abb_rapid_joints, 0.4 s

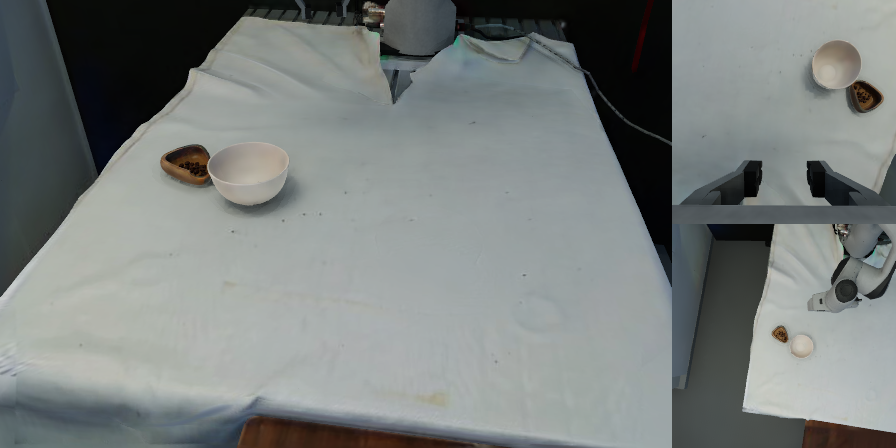R joints -4 -9 -15 -151 -3 141 15, 395 -136 221, -2 2 -100, 22 -98 -3, 38. Camera 1298 24 516, -78 -13 -61, -15 99 -1
MoveAbsJ [-4.4,-8.9,-15.2,-150.6,-2.5,140.6,15.1], vmax, fine, tool0;
g_MoveTo 38.0;

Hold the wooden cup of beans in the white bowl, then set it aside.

MoveAbsJ [-6.7,8.0,-17.4,-139.4,6.3,143.6,-2.3], vmax, fine, tool0;
g_MoveTo 38.2;
